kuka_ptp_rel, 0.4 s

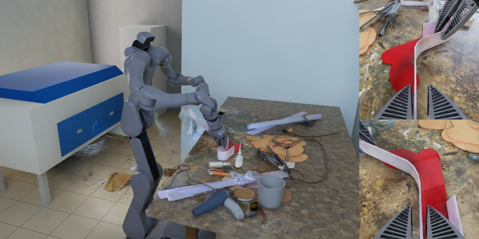R joints -16 -54 -69 -107 35 -50 40, 383 -62 53, 13 48 -86, 96 -27 0, 25. L joints 91 51 0 -137 -37 54 -16, 299 121 57, 49 -51 -70, -71 -71 2, 29. Base. Camera 793 -1760 848, -35 87 -34, 93 37 0

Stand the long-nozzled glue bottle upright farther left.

R: PTP_REL {A1 5.37, A2 -6.39, A3 0.62, A4 -4.82, A5 0.64, A6 -4.62, A7 6.90}
R: GRIP(32.5)
L: PTP_REL {A1 -11.55, A2 -7.60, A3 6.27, A4 -4.33, A5 -3.86, A6 13.60, A7 8.28}
L: GRIP(38.1)
